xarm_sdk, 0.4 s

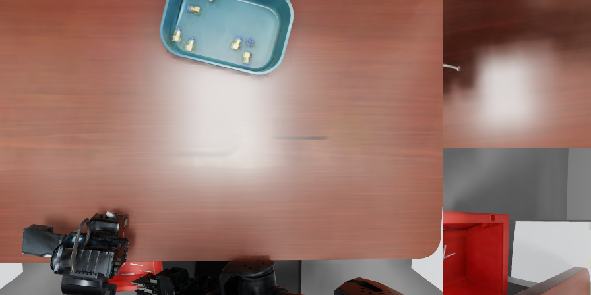R -76 181 -61, -5 87 -49, 100 7 1, 4. L 89 205 14, 6 -1 -100, 99 -14 6, 0. Camera 301 -6 855, -7 -1 -100, -1 -100 1
right.set_servo_cartesian([-75.7, 181.5, -61.0, 178.3, -60.4, 95.5])
right.set_gripper_position(28)
left.set_servo_cartesian([89.5, 205.3, 14.2, 176.7, 0.2, 82.1])
left.set_gripper_position(0)

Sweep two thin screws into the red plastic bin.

right.set_servo_cartesian([-75.6, 181.2, -61.0, 178.4, -60.4, 95.4])
right.set_gripper_position(0)
left.set_servo_cartesian([38.9, 212.9, 14.1, 177.0, 0.1, 82.0])
